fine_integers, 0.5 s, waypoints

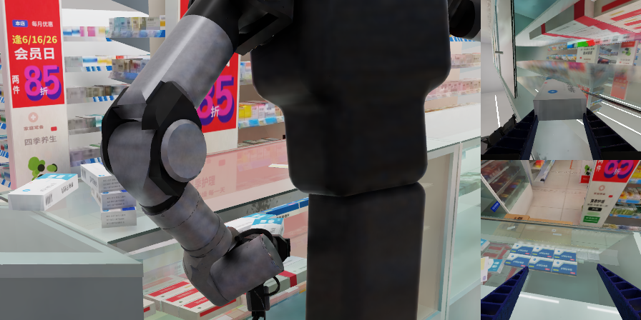R 345 -411 210, 77 32 -55, 39 -92 1, 103. L 146 67 -104, 74 -64 -22, 64 77 -9, 61. Camera -759 676 297, 83 -51 -21, -53 -85 0
34537,-41087,20985,-25673,-5303,-13825,10329,14602,6679,-10384,5632,17458,-5691,6125

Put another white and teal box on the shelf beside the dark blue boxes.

34537,-41087,20985,-25673,-5303,-13826,10340,17692,5217,-10585,3871,17929,-4129,5518
